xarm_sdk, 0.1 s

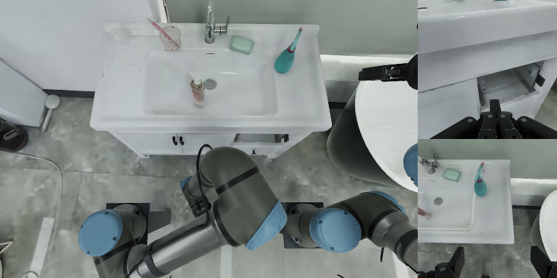R 369 -385 409, 47 1 -88, 2 -100 1, 88. L 258 -106 -91, 81 -30 -50, -35 -94 0, 0. Camera 62 37 884, 29 -1 -96, 0 -100 1
right.set_servo_cartesian([368.8, -384.9, 409.4, 179.6, -28.1, 1.6])
right.set_gripper_position(850)
left.set_servo_cartesian([257.9, -105.9, -91.0, -180.0, -59.8, -20.2])
left.set_gripper_position(0)

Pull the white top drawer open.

left.set_servo_cartesian([293.9, -147.1, -140.7, -179.8, -59.8, -20.4])
